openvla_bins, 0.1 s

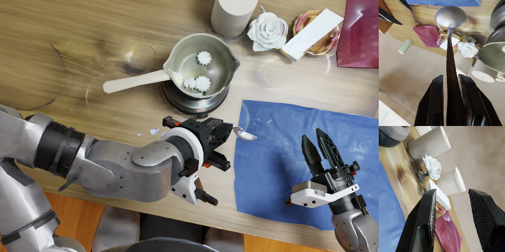R 212 21 750, -37 -91 20, 44 -36 -82, 30. L 49 2 655, 59 -33 73, -80 -35 49, 13. Camera 870, 5 -13 -99

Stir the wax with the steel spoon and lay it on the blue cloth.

131 128 128 128 128 129 94 128 130 130 128 131 129 0
